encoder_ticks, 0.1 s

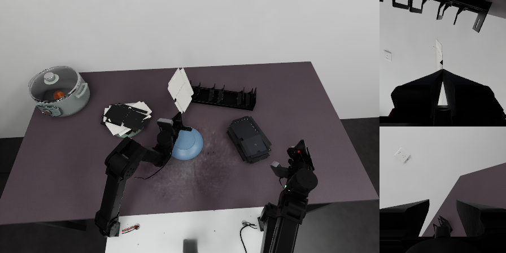R joints -30 16 24 -9 1 -129, 225 -432 274, 88 -47 -6, -34 -55 -76, 44. L joints -37 127 59 75 -17 -11, 482 29 134, 94 -33 7, 34 91 -25, 0. Camera -97 -3 986, 51 -1 -86, -3 -100 -1
1710,2230,2323,1949,2064,586,44,1625,3488,2714,2897,1857,1919,0

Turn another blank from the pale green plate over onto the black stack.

1710,2230,2323,1949,2064,586,44,1612,3521,2744,2939,1903,2043,0
